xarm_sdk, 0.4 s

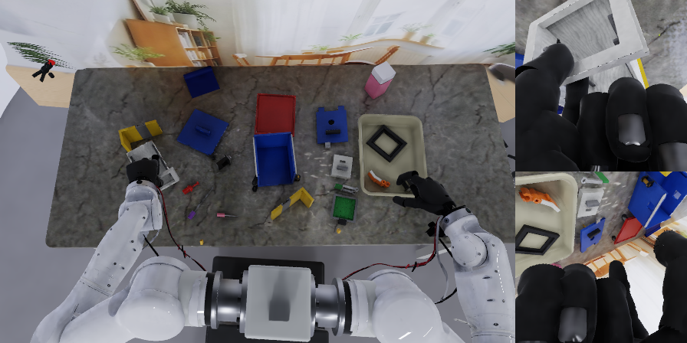R 313 -345 245, 17 86 -47, -94 29 19, 40, tips -18 -117 215, -6 -162 204, -25 -123 111, 3 -113 108, 6 -116 93. L 360 358 153, 24 -44 -87, 82 56 -6, 7, tips 25 147 191, 31 156 179, -4 137 98, 19 125 96, 23 129 78. Camera -14 32 1277, 34 2 -94, 4 -100 0
right.set_servo_cartesian([312.6, -344.9, 244.9, 158.1, 59.3, -126.0])
right.set_gripper_position(347)
right.move_thumb(-18.0, -117.0, 215.0)
right.move_index(-6.0, -162.3, 204.3)
right.move_middle(-24.9, -123.1, 111.4)
right.move_ring(3.0, -113.3, 107.6)
right.move_little(5.7, -116.4, 93.0)
left.set_servo_cartesian([359.7, 357.9, 153.0, -176.0, 29.6, 126.4])
left.set_gripper_position(57)
left.move_thumb(25.2, 147.3, 190.8)
left.move_index(30.9, 155.5, 178.8)
left.move_middle(-4.1, 137.0, 97.9)
left.move_ring(19.2, 125.1, 96.3)
left.move_little(22.9, 128.9, 78.4)

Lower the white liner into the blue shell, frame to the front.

right.set_servo_cartesian([327.9, -315.1, 236.9, 142.4, 62.1, -137.7])
right.set_gripper_position(344)
right.move_thumb(-18.1, -116.9, 215.0)
left.set_servo_cartesian([368.6, 309.8, 176.8, -174.7, 29.7, 124.1])
left.set_gripper_position(0)
left.move_thumb(25.1, 147.4, 190.8)
